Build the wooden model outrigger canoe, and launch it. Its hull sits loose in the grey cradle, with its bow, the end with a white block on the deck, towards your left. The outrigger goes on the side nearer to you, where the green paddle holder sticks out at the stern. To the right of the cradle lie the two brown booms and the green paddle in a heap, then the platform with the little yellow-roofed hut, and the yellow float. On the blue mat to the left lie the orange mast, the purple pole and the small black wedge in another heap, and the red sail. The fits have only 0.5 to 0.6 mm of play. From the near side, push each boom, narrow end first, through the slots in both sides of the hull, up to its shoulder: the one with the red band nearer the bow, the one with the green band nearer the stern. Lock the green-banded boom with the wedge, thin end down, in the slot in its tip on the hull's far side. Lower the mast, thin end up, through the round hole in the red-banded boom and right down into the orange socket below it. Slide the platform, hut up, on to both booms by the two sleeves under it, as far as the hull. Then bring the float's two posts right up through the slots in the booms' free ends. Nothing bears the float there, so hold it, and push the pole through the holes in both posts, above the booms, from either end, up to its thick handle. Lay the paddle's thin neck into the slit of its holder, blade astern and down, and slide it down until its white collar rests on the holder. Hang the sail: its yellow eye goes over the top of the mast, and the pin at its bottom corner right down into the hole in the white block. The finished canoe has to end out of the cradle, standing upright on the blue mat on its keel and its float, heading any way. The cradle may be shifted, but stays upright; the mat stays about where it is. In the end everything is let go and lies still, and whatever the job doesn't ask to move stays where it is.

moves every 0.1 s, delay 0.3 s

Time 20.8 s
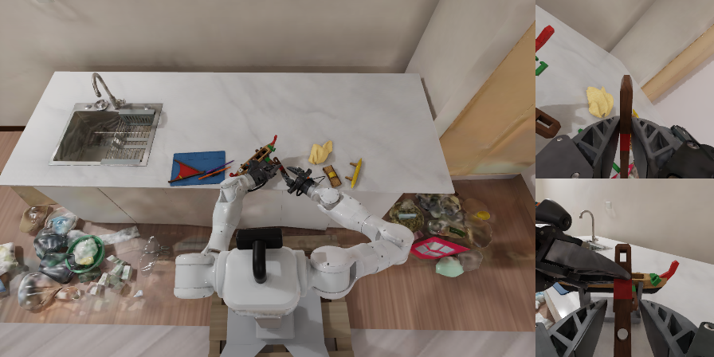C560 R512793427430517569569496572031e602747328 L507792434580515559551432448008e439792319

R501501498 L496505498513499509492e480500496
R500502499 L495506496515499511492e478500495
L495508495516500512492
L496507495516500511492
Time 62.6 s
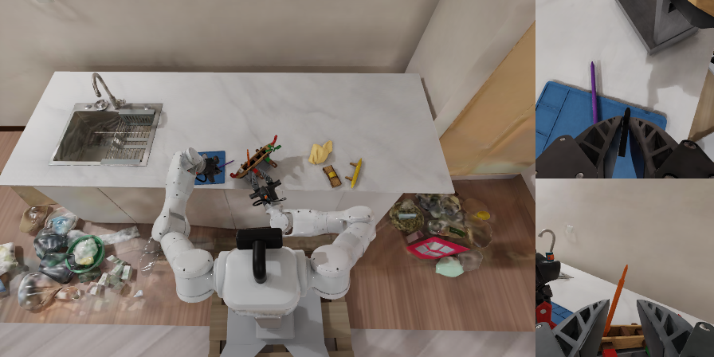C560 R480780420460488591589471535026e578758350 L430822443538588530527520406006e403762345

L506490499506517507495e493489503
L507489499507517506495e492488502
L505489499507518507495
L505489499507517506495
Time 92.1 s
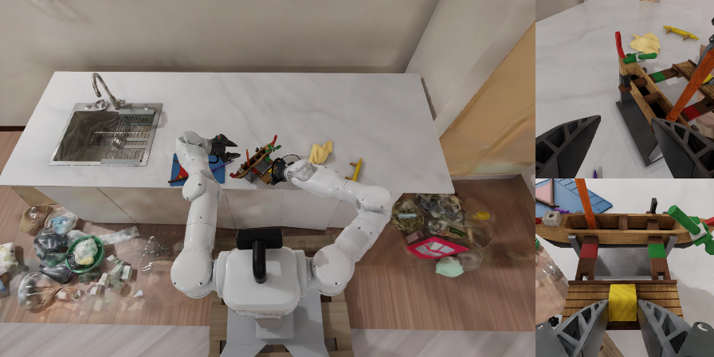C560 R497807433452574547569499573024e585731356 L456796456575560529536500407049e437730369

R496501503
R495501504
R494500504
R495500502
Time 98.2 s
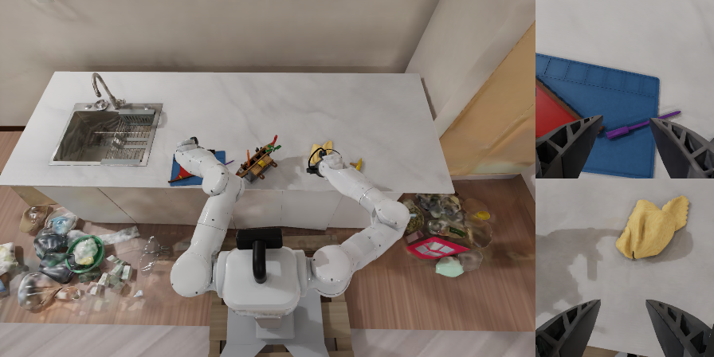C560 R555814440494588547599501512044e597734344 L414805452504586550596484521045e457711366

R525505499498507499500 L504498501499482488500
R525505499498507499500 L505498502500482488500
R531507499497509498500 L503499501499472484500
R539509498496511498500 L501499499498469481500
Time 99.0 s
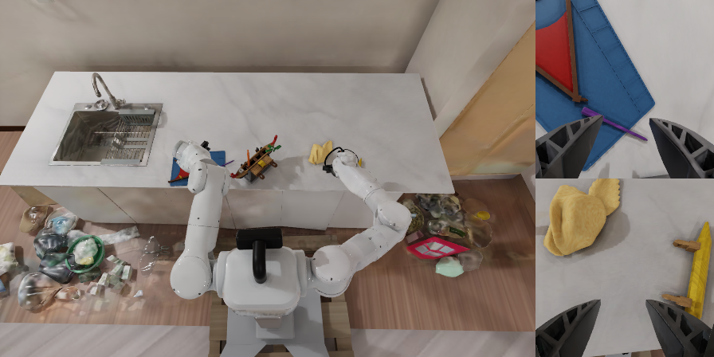C560 R578818440508591541599497487044e597734343 L414805452503587550546454576045e446702365

R522505499498506499500 L503499500499482488500
R522505500498506499500 L503499500499481487500
R530507499497509498500 L501499501499470482500
R534508498496510498500 L502499500498469482500
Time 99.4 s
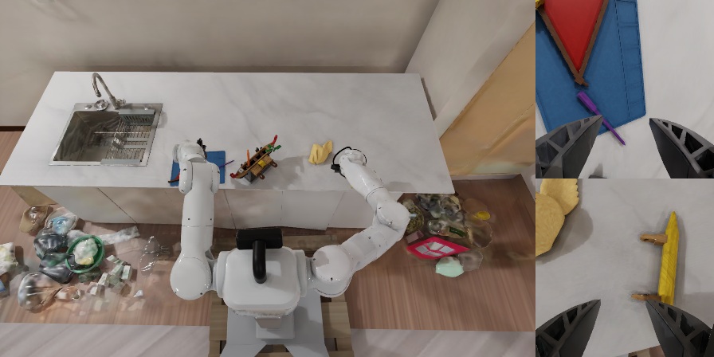C560 R589820440513592536597495476044e596735344 L415805452503586550505450586045e440698364

R525507498497508499500 L504499500498464478500
R520505499498506499500 L503499501498455473500
R512503499499503499500 L503499499497452471500
R504502499 L504499500498453472500
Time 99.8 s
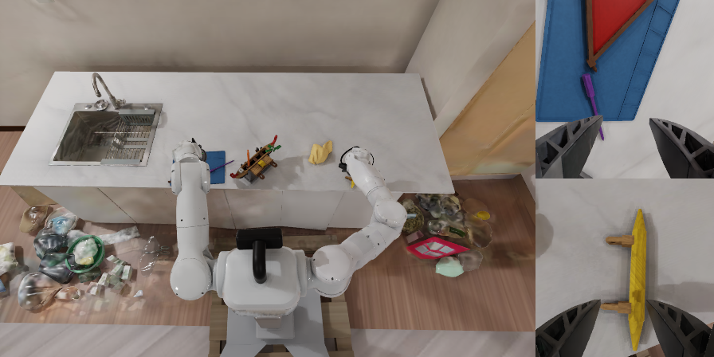C560 R600823440519593531593493465044e595736346 L415804452502586550451457576045e433696363

L504499501498453472500
L504499500498453472500e467503492
L504499500498453472500e467505492
L506498500498453470500
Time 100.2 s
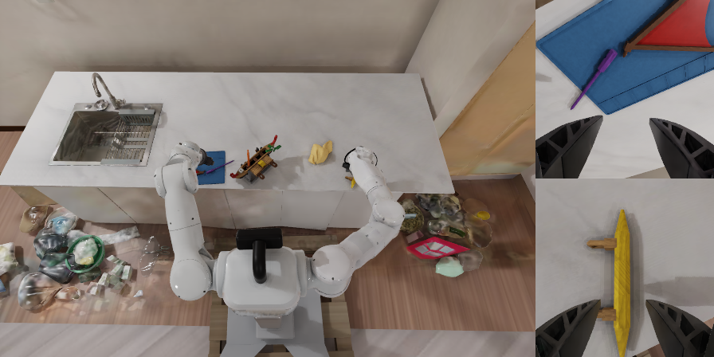C560 R603823440520593529592492462044e594736346 L414804452502587550402491520045e422696360

L505500500498453471500
L503501499497453472500
L504501499497453472500
L503500500498453472500
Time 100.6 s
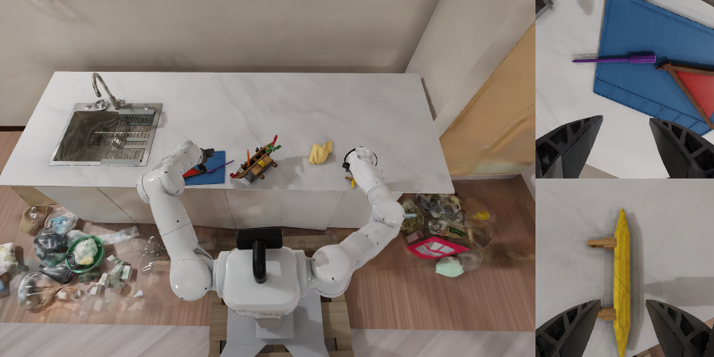C560 R603824440520593529592492462044e594736346 L414804453502587550418530451045e412698357

L502504499496467480500e483516496
L502507497494481488500e490516500
L502511497494485491500
L501515496493485492500
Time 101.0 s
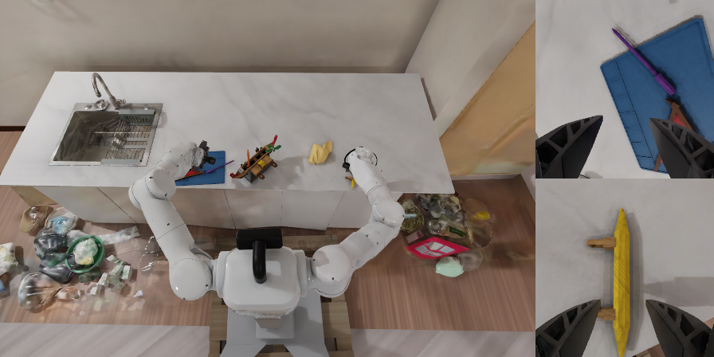C560 R603824440521593529592492462044e594737346 L414804452503588548477547415045e405702356

Re499495503 L499520494493485492500
Re499494503 L499522494493485493500
R500497502 L499522493493485494500
R499498502 L500519495495488495500
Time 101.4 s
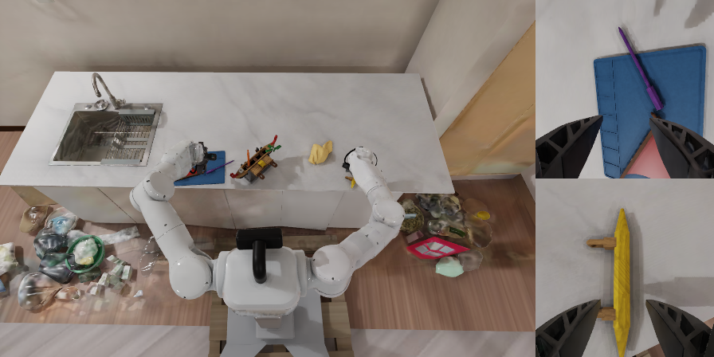C560 R603824439520594529592492462044e594736347 L414810451504591541503541409045e404708357

L501515496496491496500
L501512496496491496500
L501510497496492497500
L501509497497493497500
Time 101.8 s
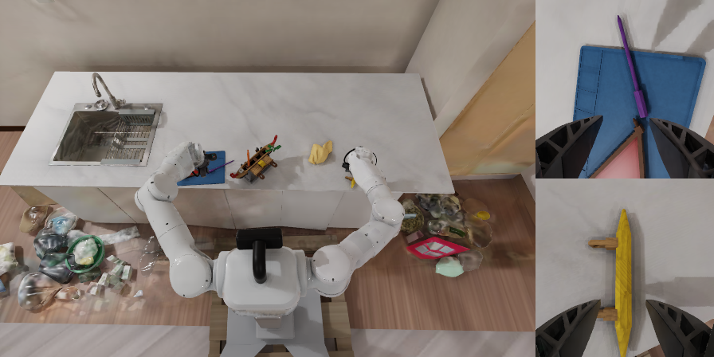C560 R603824440521593529592491463044e594735347 L413817448505594535523533408045e404714358

L501508498497493497500
L501506498498495498500
L501506498496491498500
L501506498494486496500
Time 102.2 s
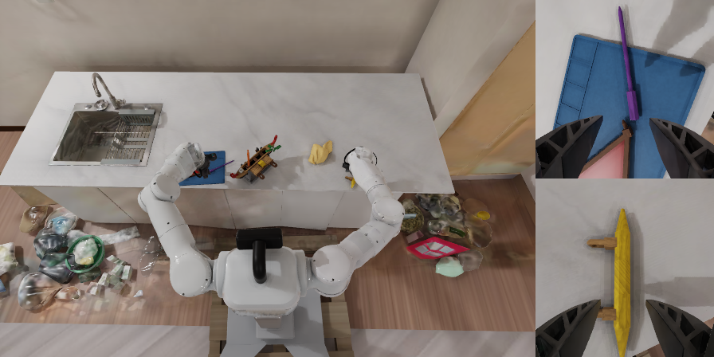C560 R603824440521593529592491462044e593735347 L413821447506595531535527410045e405717359

L502504500496491497500
L501502500
Le497503499
hold
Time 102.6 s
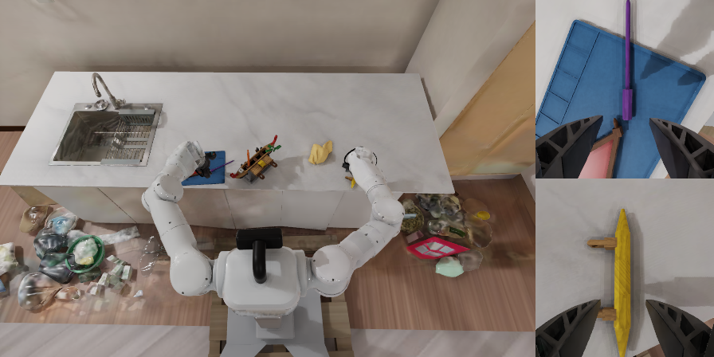C560 R603824440521593529592491462044e593735347 L413823446505596526548520414045e407720360

L502501499
hold
hold
hold
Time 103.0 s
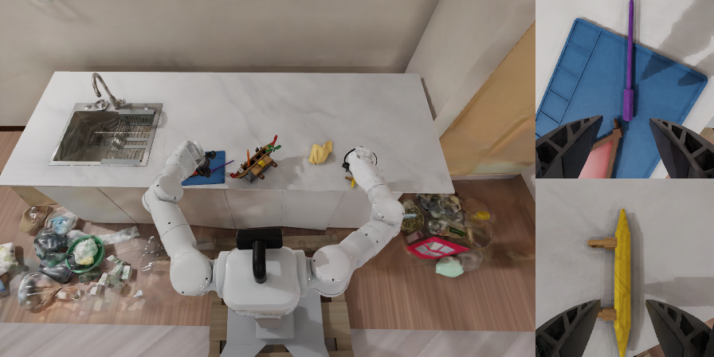C560 R603824440521593529592491462044e593735347 L413823446505596526548520415045e406721360

hold
hold
hold
hold
R502508502500500500492 L500508502500500500479
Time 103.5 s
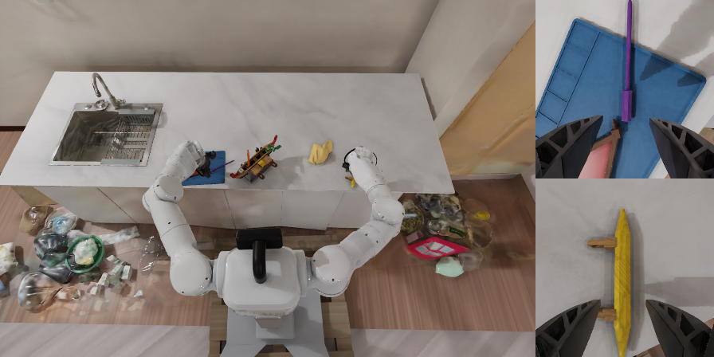C560 R603824440521593529592491462044e593735347 L414823446506596526548520414045e407721360

R503517504500500500492 L500516504500500500479
R504523504499500500494 L501522505500500500488
R504524504 L501523506
R504519502 L501517504
R503514500 L501511502
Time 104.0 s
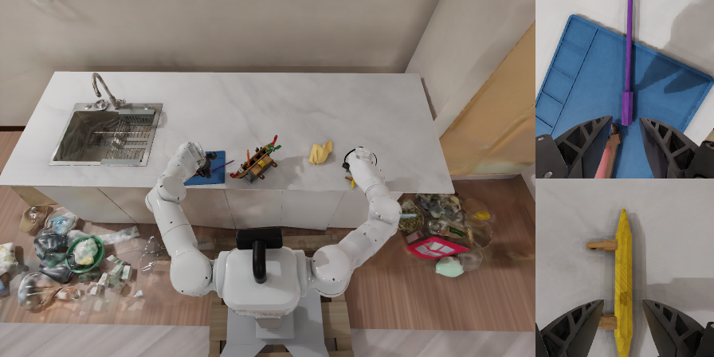C560 R604828442520593530592493462037e591737349 L413828448506596526548520414025e409725361

R502507499499500499464 L500504502501500500475
R500503498499500499464 L501501501500500500475
R500502498499500500478 L501500501500500500488
R499502499500500500481 L500500501500500500489
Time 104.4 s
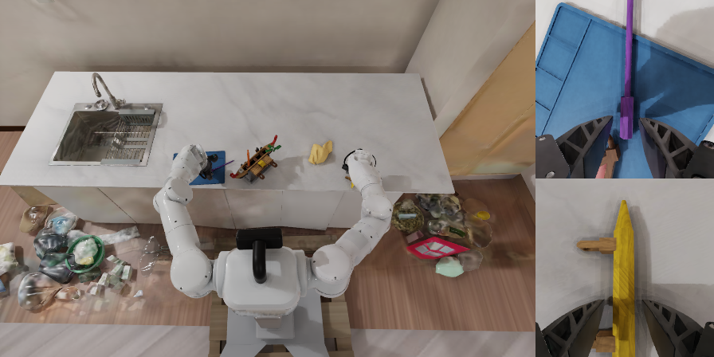C560 R605833443520593529592492462022e587740352 L414833448505596526548520414012e412730363

R500501499500500500481 L500500501500500500489
R500501498499500500481 L500499501501500500489
R500497498 L501495500
R500493499 L501491500
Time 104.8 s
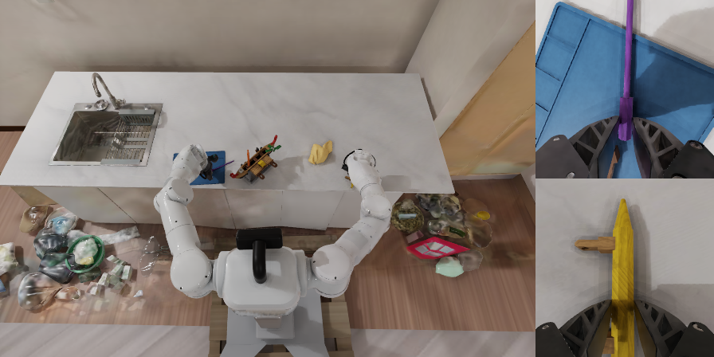C560 R605833443521593529592492462020e587740352 L413833449505596526548520414012e412730363

R494486500502501502490 L501480497
R489480501504501504490 L502471492500499500490
R481484500506501507490 L506467486499498499490
R475490499507502509490 L510469481
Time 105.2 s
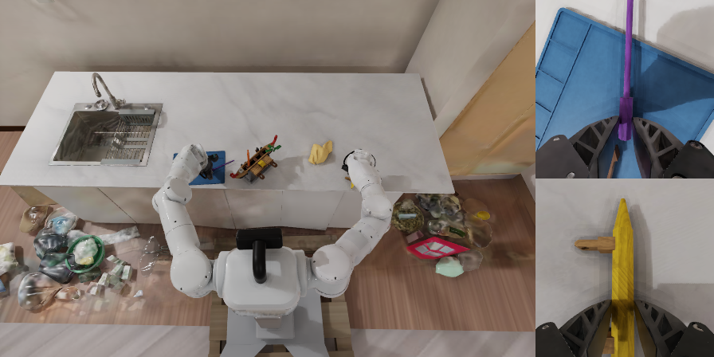C560 R603832442520594529592492462020e589739351 L414830447505596526548520415012e410726362

R474496497506502509490 L511473480500499499490e476478484
R473498495506502509490 L511473479499498498490e477482483
R472499495506502509490 L513472479499498497490
R470499495507502510490 L513471478
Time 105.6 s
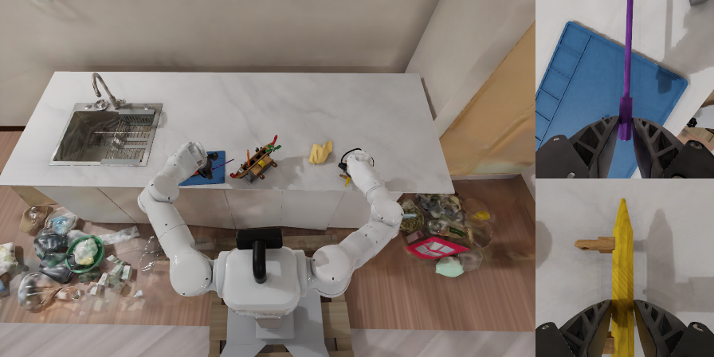C560 R594827442509593536591507460020e594737346 L417818440505597524550519416012e402716357

R483499497504501506490 L508482487
R483500496504501506490 L508482487500499499490
R476498498506503508490 L509478481499497499490
R469500495506502510490 L512472478
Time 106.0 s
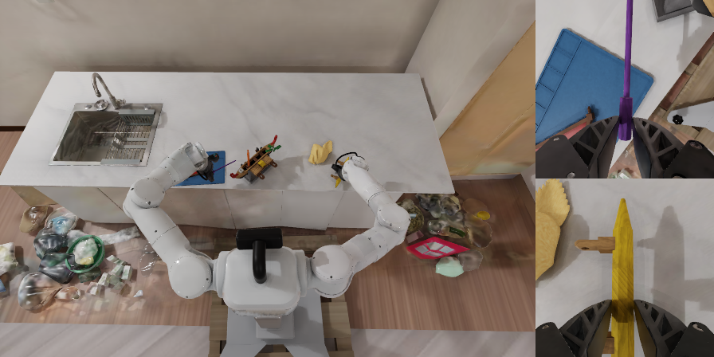C560 R583827440499590543589521459020e598737341 L422809432507597523552516416011e395709350

R482500496504501506490 L508482488
R483500496504501506490 L507482488500499499490
R476498498506502509490 L508477481499497499490
R469499496506502510490e504509489 L512471478
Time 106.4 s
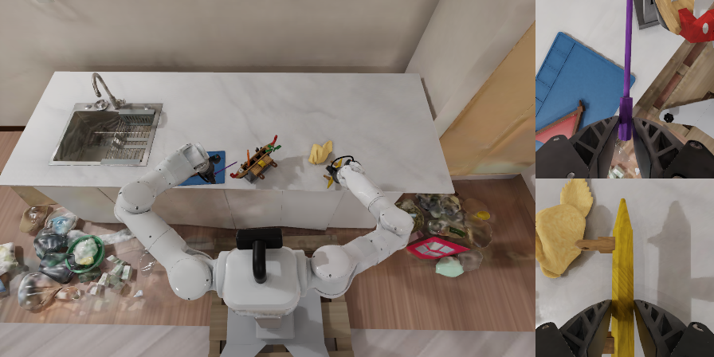C560 R573827439490586549585533458020e600738337 L425802425507597522554515417011e391705345

R483500496503502505490e502508492 L508482488e499481490
R480501495504502507490 L509485486500498498490e501481491
R472499496507503510490 L509483477499496499490
R470500495506502510490 L511483477499497499490
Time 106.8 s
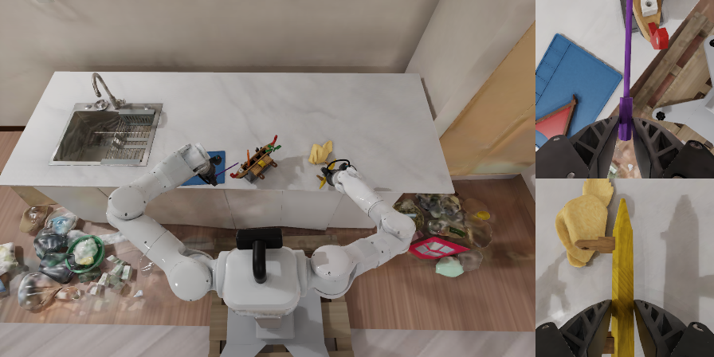C560 R564826438482581556579546459020e601740335 L429794418509597521557512419011e388701340

R470501494506501510490 L516496478498496498490
R468499495508502511490 L520506477497493497490e502494498
R471501494506502509490 L518510478496494497490e506490501
R471502494505502509490 L516514485497496499490
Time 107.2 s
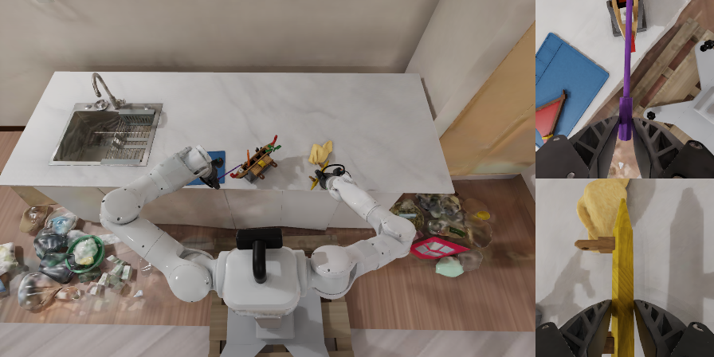C560 R553825437473572564570560461020e602742333 L434789409509598519562510423011e387697337

R467499496507502510490 L520521489498496498490
R467500495506502510490 L522524488497496498490
R467501494506502510490 L522526491497497499490e521494519
R466500495507502511490e492521497 L524527495498498499490e526493522
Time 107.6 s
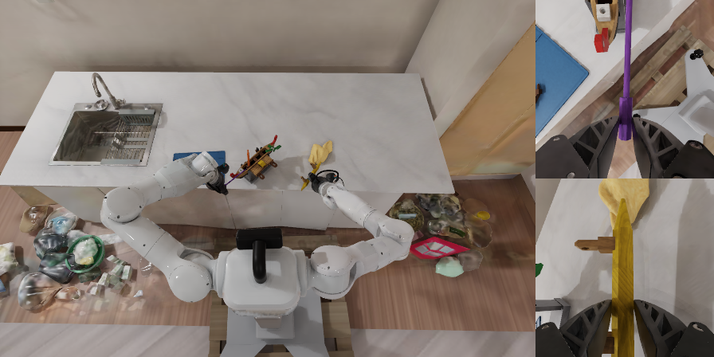C560 R541825435466561572559573466020e601746332 L442795402512598516569503428012e390695339

R467501494506501510490e491522496 L518526497499498500490
R467502493506502511490 L513520498
R464501494507502512490 L510514498499499500490
R469502494506502510490 L508509500
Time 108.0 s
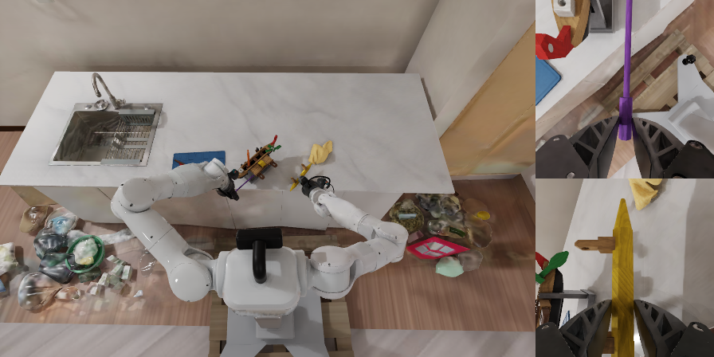C560 R528824433460548578546584472020e598753331 L452805400514598514572499431012e396696346

R469502495506502510490 L504505501e509496505
R466500496507503511490 L501502501e508494502
R469501495505502510490 L498499501
R469501496505502510490 L499499501
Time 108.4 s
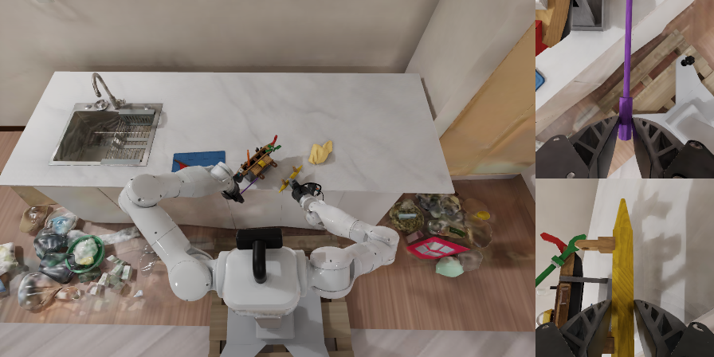C560 R515824431456533583532593480020e593761331 L455810399515598513573498431012e399697349

R469500498507503510490
R471502497505502508490e477525495
R477504502503501505490e479520497
R482503507502501504490
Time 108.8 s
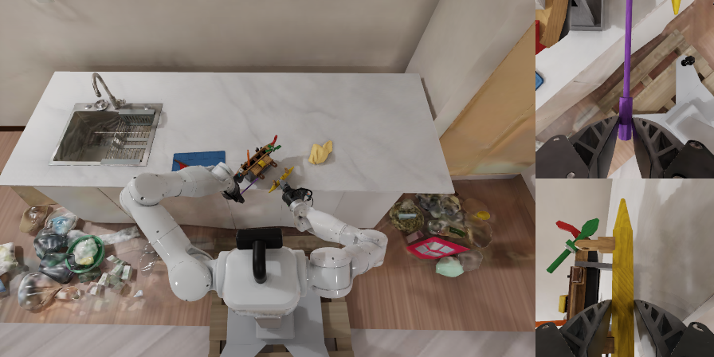C560 R502823430455519587517598488020e585770331 L455810399514598513573499432012e401696350

R483502507502501503490 Le505494501
R487500508 Le506494501
R490500508
R493499509
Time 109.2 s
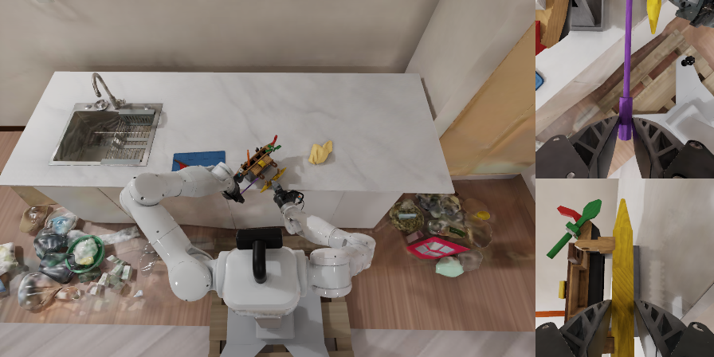C560 R494825431455513588511599491020e578776331 L455810400514598513573499432012e401696350

R494498508
R494498507
R494498506
R494498506
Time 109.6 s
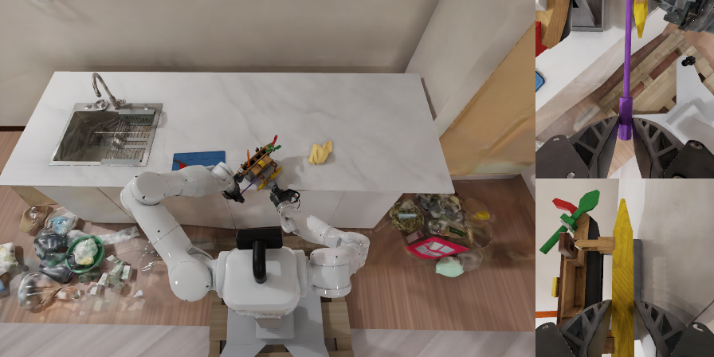C560 R491825433455513589510599491020e574778333 L455809400514598513573499431012e402695350

R496498505
R498498503
R499498502
R499498502
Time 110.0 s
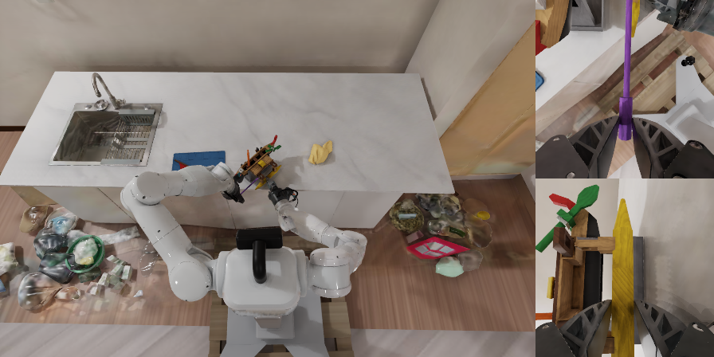C560 R489825435455513589510599491020e572778334 L455810400514598513573499432012e402694350

R499498502
R500499501
hold
hold
R502499501502500501490
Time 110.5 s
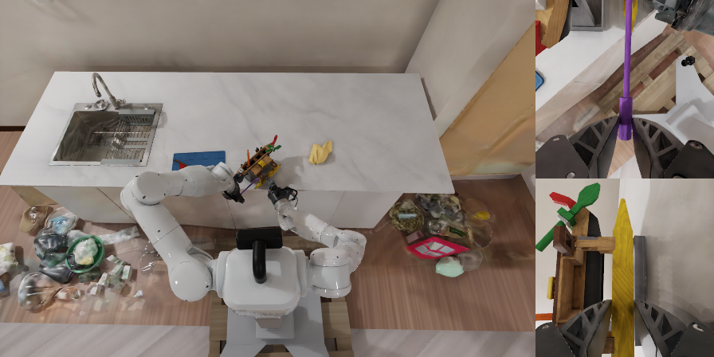C560 R489825436455512589510599491020e571778334 L455810400514598513573499432012e402694350

R504497501503499502490
R503498501503500503490
R501499501503500503490
R499500500503500503490
R499499500503501504490
R499499500503501504490
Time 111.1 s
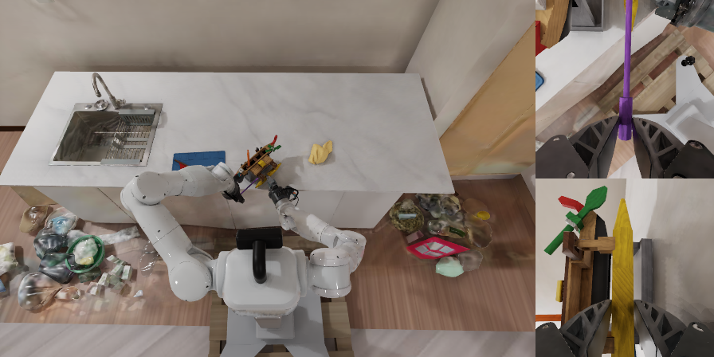C560 R490823436454506589507600496020e570779334 L455810400514598513573499432012e402694350

R498499500503500504490
R499499501503500503490
R500499501503500503490
R501497501
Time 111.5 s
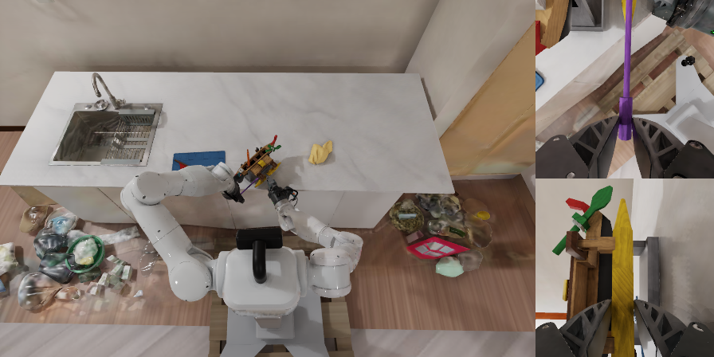C560 R489822437454499589501600502020e568780334 L455810400514598513573499432012e402694350

R501495500
R501493500
R501492500
R500491500
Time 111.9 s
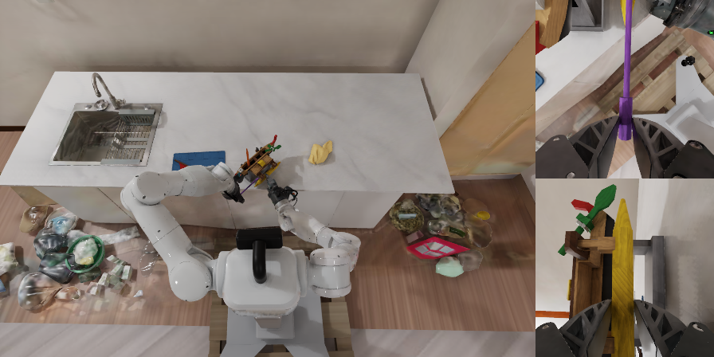C560 R489821437454496589499600504020e567781334 L455810400514598513573499432012e402694350

R500490499
R500491500
R500500500500500500490
R500500500
